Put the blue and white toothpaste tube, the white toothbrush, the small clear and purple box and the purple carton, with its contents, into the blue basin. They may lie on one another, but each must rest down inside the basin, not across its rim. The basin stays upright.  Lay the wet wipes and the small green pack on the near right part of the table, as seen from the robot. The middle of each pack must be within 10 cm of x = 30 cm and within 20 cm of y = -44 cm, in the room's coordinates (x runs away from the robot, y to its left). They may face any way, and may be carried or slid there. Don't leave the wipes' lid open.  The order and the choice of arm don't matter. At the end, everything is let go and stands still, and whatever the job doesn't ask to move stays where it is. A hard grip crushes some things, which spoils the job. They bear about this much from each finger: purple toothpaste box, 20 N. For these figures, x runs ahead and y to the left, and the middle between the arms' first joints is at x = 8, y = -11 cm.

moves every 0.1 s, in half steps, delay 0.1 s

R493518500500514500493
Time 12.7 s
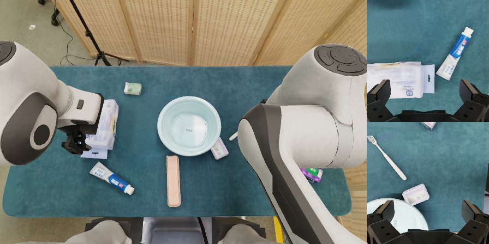C569 R558638291503600497502497400085e556550175 L436637293499600499494499400085e431551176

R485536502500526500493
R476556504502542501500
R472574504502550501500
R470582503502554501500
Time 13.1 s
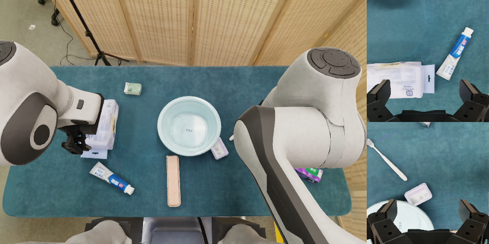C569 R556641292502600498490498401078e556550177 L436637293499600499494499400085e431551176

R473584502502556501500
R473584502502558501500
R476582501502558501500
R476582501502558501500
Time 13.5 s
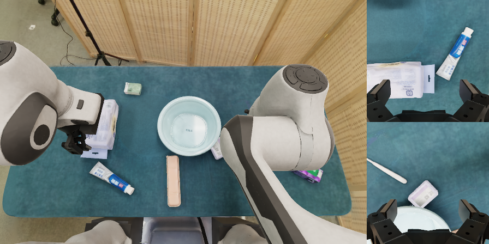C569 R552652293501600498464498407078e553548181 L436637293499600499494499400085e431551176

R476582501502558501500
R476582501502558501500
R477584502502558501500
R477584502502558501500
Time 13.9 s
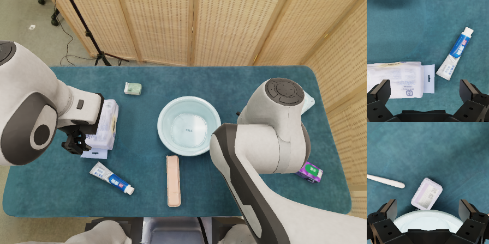C569 R548662293500600498440499420078e551546188 L436637293499600499494499400085e431551176

R480580502500556500500
R486562500500542500500
R487554499500536500500
R488548500502532501500
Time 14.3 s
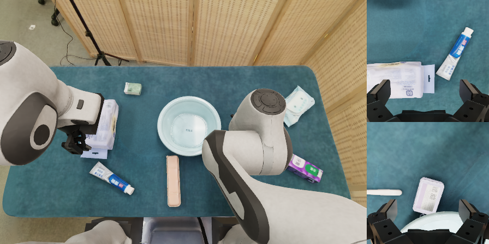C569 R545672294500600498423499437078e549544196 L436637293499600499494499400085e431551176

R490544501502532501500
R491540499502528501500
R494534499502522501500
R495530497502520501500
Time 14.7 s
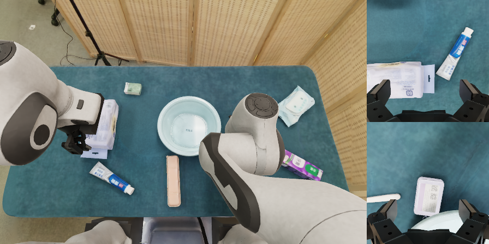C569 R543677294500600499415499447078e549544201 L436637293499600499494499400085e431551176

R495528497502518501500
R493528496500518500500
R493528496500518500500
R496524495500516500500
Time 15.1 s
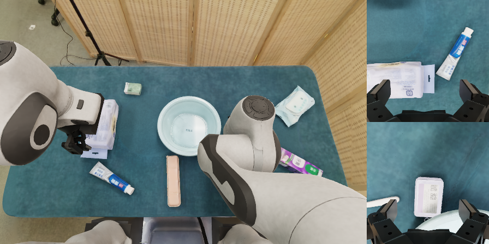C569 R542680294500600499411499454078e549543204 L436637293499600499494499400085e431551176

R498520496502512501500
R499514497502508501500
R500512496503506499500
R500510496
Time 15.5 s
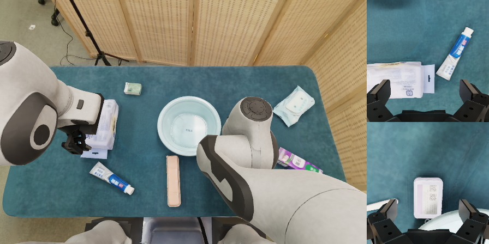C569 R542681294500600499410499457078e549543206 L436637293499600499494499400085e431551176

R500508496
R501508494
R500506496
hold
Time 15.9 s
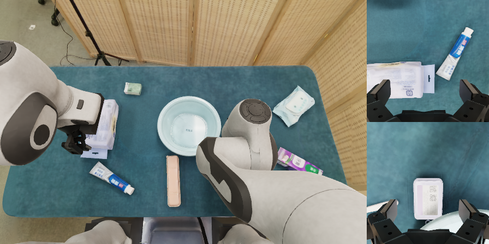C569 R542682294500600500409500459078e548543206 L436637293499600499494499400085e431551176

hold
hold
hold
R499520502
R499540502
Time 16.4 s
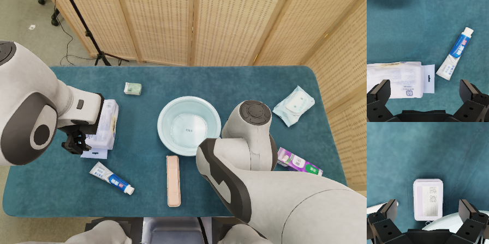C569 R542683294500600500409500459078e548543207 L436637293499600499494499400085e431551176

R500568500
R501590498
R501586498
R500588500
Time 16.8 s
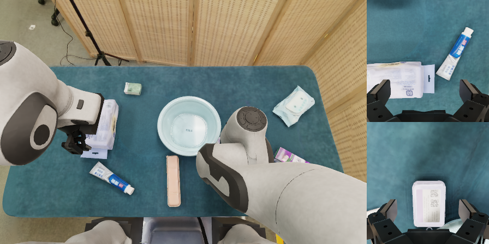C569 R542691294501600502409501460078e550543216 L436637293499600499494499400085e431551176

R498586503
R497574505
R496564507
R496542510
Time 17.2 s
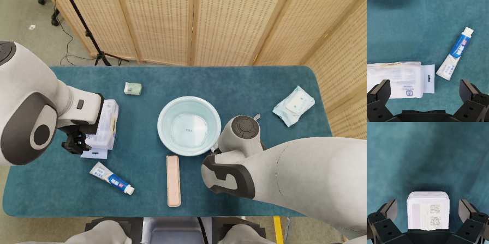C569 R542702292501600501409501459078e554546231 L436637293499600499494499400085e431551176

R499524513
R500510514
R500502514
R502500513498496499460
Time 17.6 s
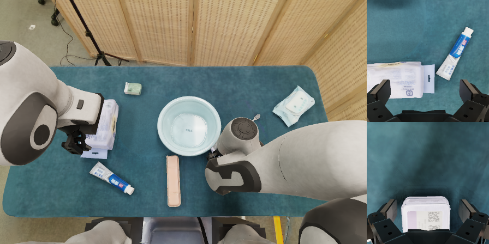C569 R542706292499600500408499460078e557548238 L436637293499600499494499400085e431551176

R503500511498496499460
R503502507498498499460
R503502502498498499460
R503502499498498499464
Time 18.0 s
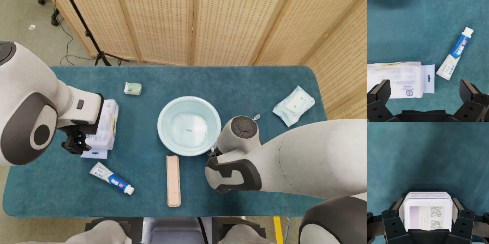C569 R542706294499600501409500459056e557548238 L436637293499600499494499400085e431551176

R502504497497498498465
R502504497497498498465
R502504497
R502504497
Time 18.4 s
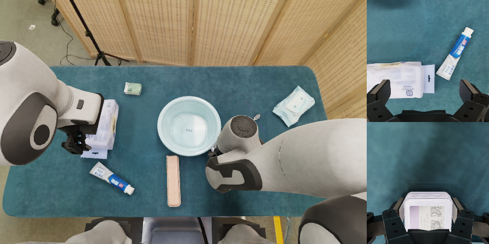C569 R542706294500600501409500458056e557548238 L436637293499600499494499400085e431551176

R500504496
R501504494
R511500483
R522496472
R535494456
R549494441
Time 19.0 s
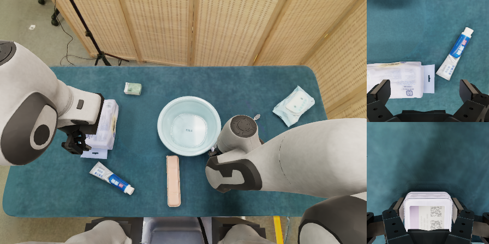C569 R542706294500600500409500458056e557548238 L436637293499600499494499400085e431551176

R554480432
R551464433
R540426447
R528386466505496496490
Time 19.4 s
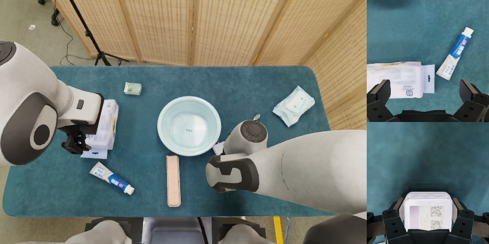C569 R547705287498600497408497461056e555546231 L436637293499600499494499400085e431551176

R518352486508494495490
R512334491510494495490
R512350491512494496490
R512374489511496497490
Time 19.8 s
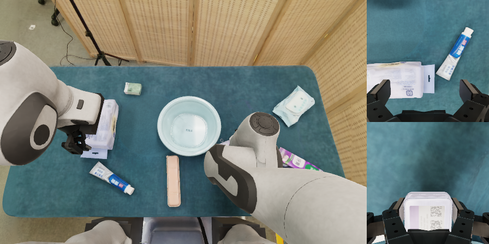C569 R549688286499600495408497460056e549543209 L436637293499600499494499400085e431551176

R509420489510496499490
R507456488508496503490
R505482489505496503490
R503496488
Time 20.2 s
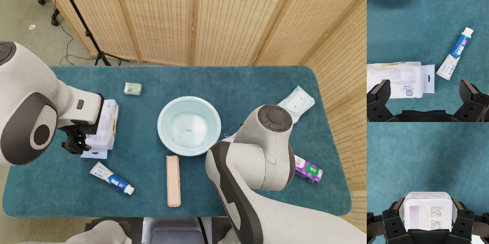C569 R550676286501600498409500460056e546546190 L436637293499600499494499400085e431551176

R503500488
R503500488
R504498490
R503496495
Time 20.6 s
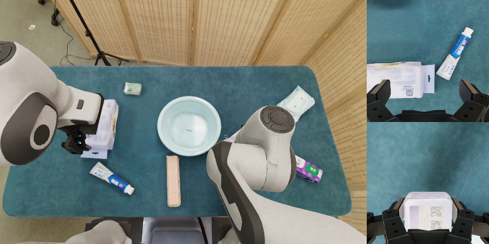C569 R550676285499600498409499459056e546546189 L436637293499600499494499400085e431551176

R504494498
R503496499
hold
hold
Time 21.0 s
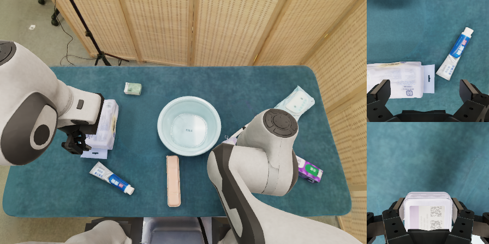C569 R550675284499600500409499458056e545547187 L436637293499600499494499400085e431551176

hold
R498502503
R498502503
R498502503
R498502503
R498502503
R498502503
R498502503
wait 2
R500500504
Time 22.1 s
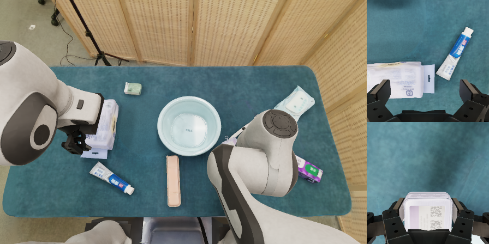C569 R550676284500600499409499458056e545547186 L436637293499600499494499400085e431551176

R500498504
hold
hold
hold
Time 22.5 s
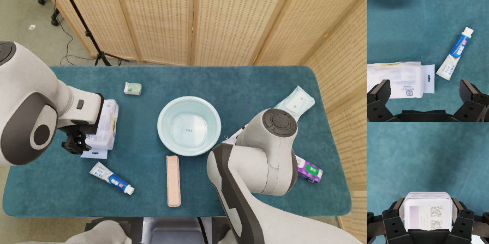C569 R550675284499600499409499458056e545547187 L436637293499600499494499400085e431551176

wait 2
R484500514
R466500528
R444500545
R427500556
R417502561
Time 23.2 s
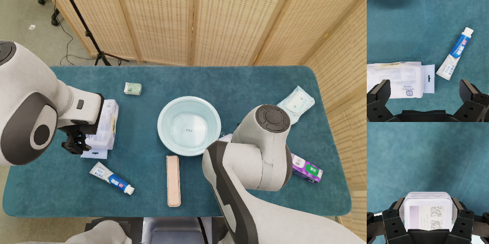C569 R546675288500600500410500457056e545546190 L436637293499600499494499400085e431551176

R436504545
R438506546
R439506549
R431504558
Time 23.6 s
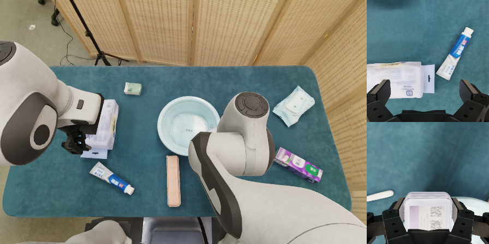C569 R536675295499600500409499458056e545544199 L436637293499600499494499400085e431551176

R444502548
R444504552
R443504557
R437504564
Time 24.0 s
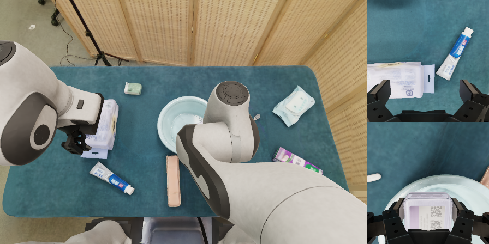C569 R526674302499600500410499457056e546544208 L436637293499600499494499400085e431551176

R448506553
R450528549
R456548548
R454566547
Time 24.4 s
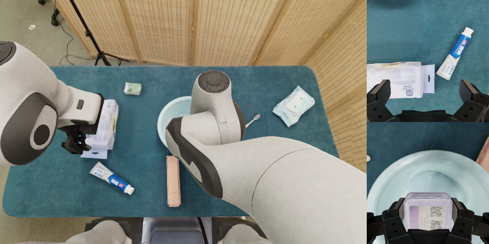C569 R517675309499600500410499457056e547544218 L436637293499600499494499400085e431551176

R465584537
R477596526
R490596515
R500576512
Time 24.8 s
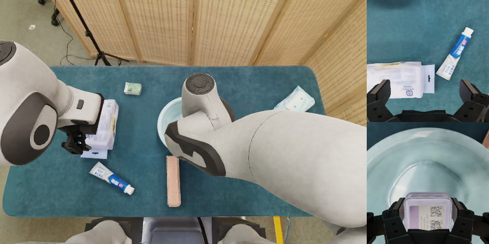C569 R511686313500600500410500457056e550547233 L436637293499600499494499400085e431551176

R504562509
R503550511
R502542508
R499536506
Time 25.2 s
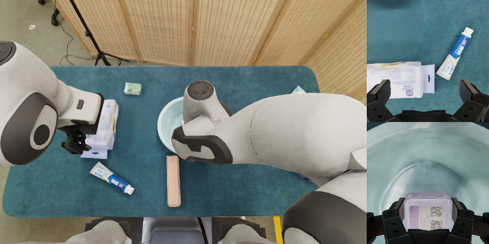C569 R512696314498600499409498458056e553550244 L436637293499600499494499400085e431551176

R500532504
R501522506
R503520507
R504520505
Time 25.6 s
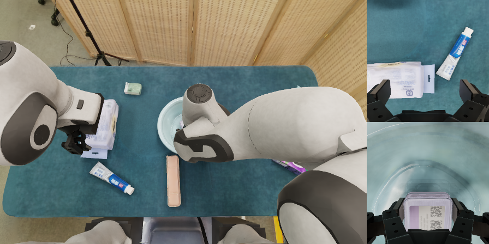C569 R511700314498600498409498458056e554553249 L436637293499600499494499400085e431551176

R504520505
R504522505
R504520505
R504514505e486506508
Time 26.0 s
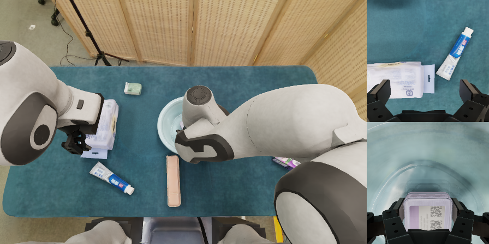C569 R511702314498600499409498458056e554554251 L436637293499600499494499400085e431551176

R504508505e486502503
R504504505
R502500504
R502500504501502498517
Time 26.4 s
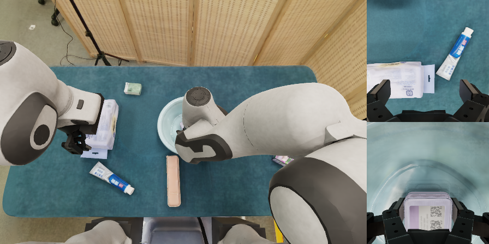C569 R511704314499600499409498458056e553554252 L436637293499600499494499400085e431551176

R503500502501502498517
R502500501501502498517
R501500498501502498510
hold
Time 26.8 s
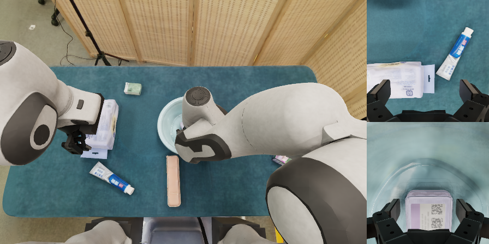C569 R511704315499600499409499458072e552555252 L436637293499600499494499400085e431551176

hold
hold
hold
hold
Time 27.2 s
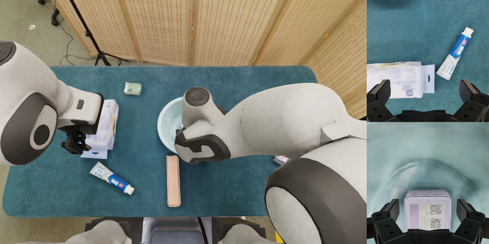C569 R511704315500600499409499459073e552555252 L436637293499600499494499400085e431551176

hold
hold
hold
hold
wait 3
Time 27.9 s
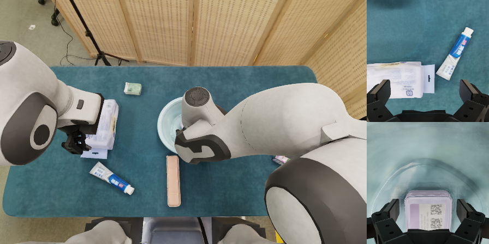C569 R511704315500600500409500459073e552554251 L436637293499600499494499400085e431551176

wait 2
R503476499
R503454499
R501412498
R503378495
R508362491
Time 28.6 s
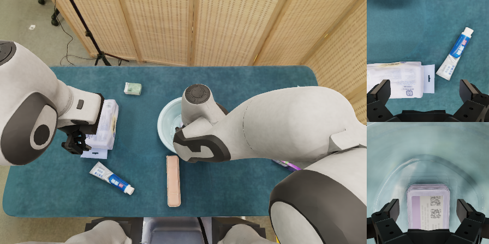C569 R511698316499600501408499461073e552552247 L436637293499600499494499400085e431551176

R510360487497494498500
R520384487497490498461
R529408487497486498461
R541442490496472500465
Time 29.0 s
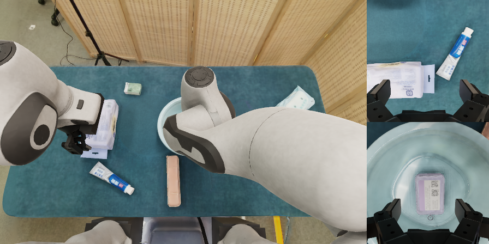C569 R512679317500600502408501460064e549546230 L436637293499600499494499400085e431551176

R547466492494458501474
R557486495493448503483
R565496498493444503492
R568500500493442503500
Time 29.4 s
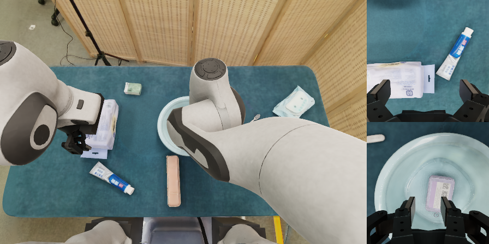C569 R519672317502600503417503444034e549544223 L436637293499600499494499400085e431551176

R570502501493440503500
R567502502493440503500
R566500503493440503500
R564500502493440503500
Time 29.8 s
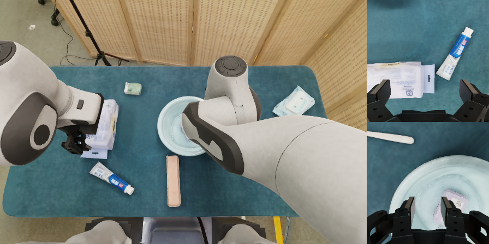C569 R531673319502600502435503424034e550544222 L436637293499600499494499400085e431551176

R566500503493438503500
R566500503493438503500
R566502503493438503500
R566502503493438503500
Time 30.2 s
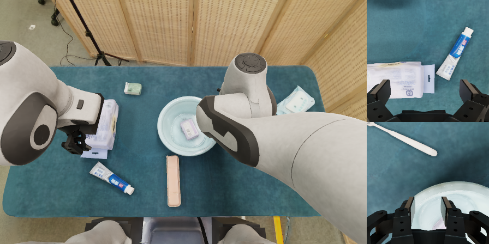C569 R542673321501600502459502409034e552544223 L436637293499600499494499400085e431551176

R568504505494438501500
R567504506494438501500
R568506507494438501500
R571508511494438501500
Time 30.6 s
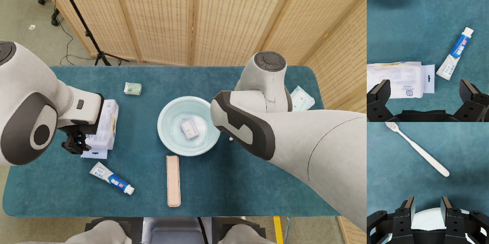C569 R552672322501600502486502401034e554544223 L436637293499600499494499400085e431551176

R574510513493438503500
R569516517493438503500
R566522520493438503500
R553530521495438504500
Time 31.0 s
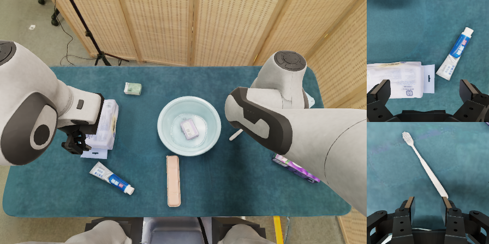C569 R564672322502600502514501401034e556544224 L436637293499600499494499400085e431551176

R546536521495438504500
R534544521496438502500
R527550521496438502500
R515554521498446503500
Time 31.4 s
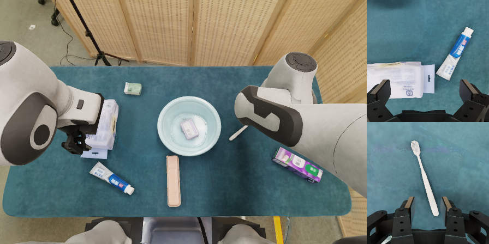C569 R571676323502600501541500409034e559545228 L436637293499600499494499400085e431551176

R509554520498458503500
R506548518498468503500
R504542517498474503500
R504532517498480503500
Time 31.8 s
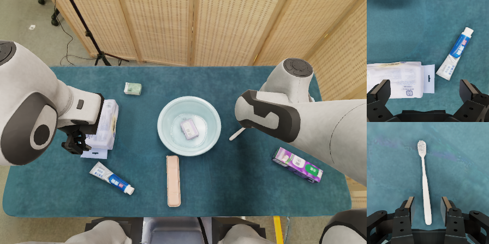C569 R572682324502600501557500418034e560546232 L436637293499600499494499400085e431551176

R504528517498486503500
R505526515498490503500
R505528515499492502500
R505530515499492502500
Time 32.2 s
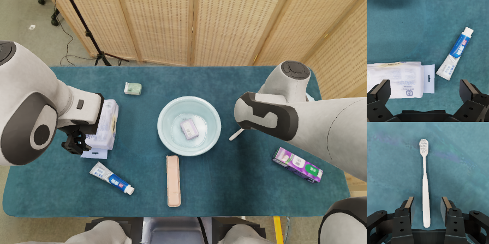C569 R572685324501600500560499420034e561547235 L436637293499600499494499400085e431551176

R505528515498492503500
R503524514498494503500
R503518514498494503500
R503514514499494502500
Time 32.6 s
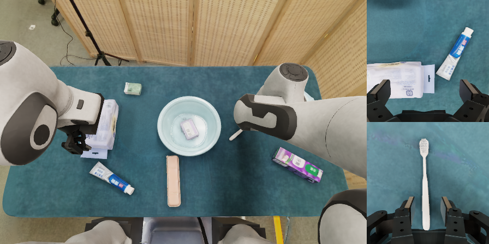C569 R572687324501600500561499421034e562547236 L436637293499600499494499400085e431551176

R505512515499494502500
R505512515499494502500
R503512514
R501510510
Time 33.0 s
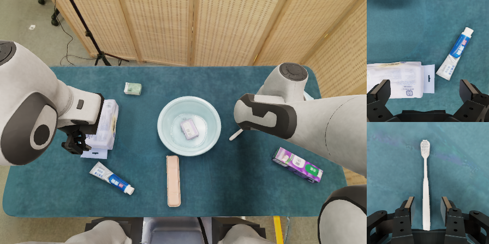C569 R573687325501600500562499422034e562548237 L436637293499600499494499400085e431551176

R499506506
R498502503
hold
R497496498
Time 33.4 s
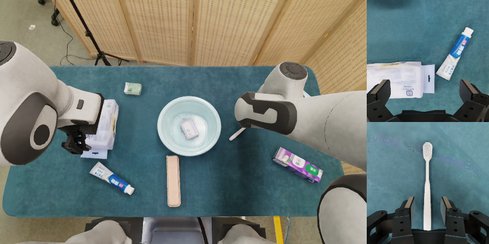C569 R573689326501600500563499423034e563549240 L436637293499600499494499400085e431551176

R498496496
R498496496
R500496496
R500496496
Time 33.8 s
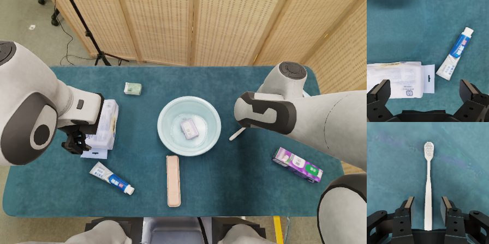C569 R573689326501600500564499423034e563549240 L436637293499600499494499400085e431551176

R500496496
R500496496
R500496496
R500496496
R499498494
R499500494
R499500494
R499500494
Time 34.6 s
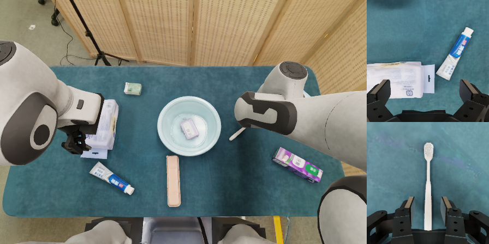C569 R573688326501600500563499423034e563548239 L436637293499600499494499400085e431551176

hold
hold
hold
hold
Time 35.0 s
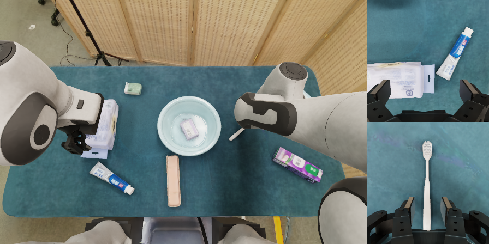C569 R573688325501600500564499423034e563548239 L436637293499600499494499400085e431551176

hold
R492516497
R488532493
R480552487
R475564487
R474570489
R480554495
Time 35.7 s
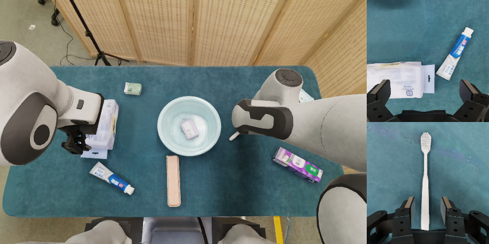C569 R571693323501600500564499423034e563549240 L436637293499600499494499400085e431551176

R482548498
R486540503
R486538503
R486536503
